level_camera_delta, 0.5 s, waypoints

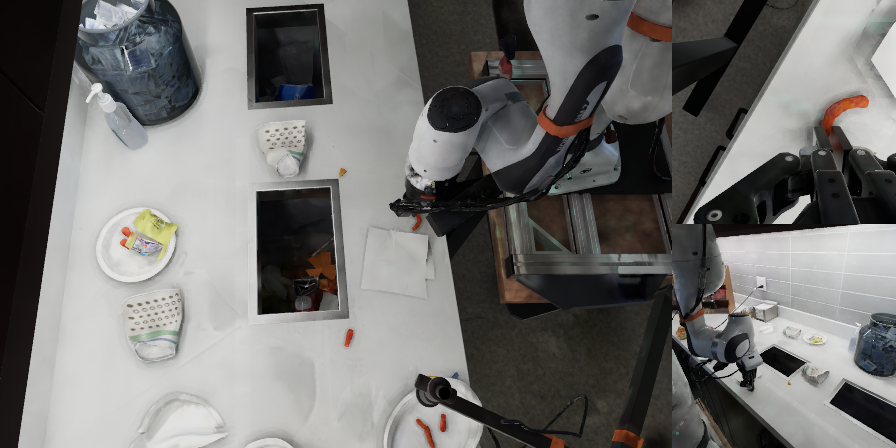R 158 890 373, 0 100 0, -82 0 -57, 9. Camera 904, 0 93 36, 100 0 0

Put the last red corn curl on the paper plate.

R500458499500500500499
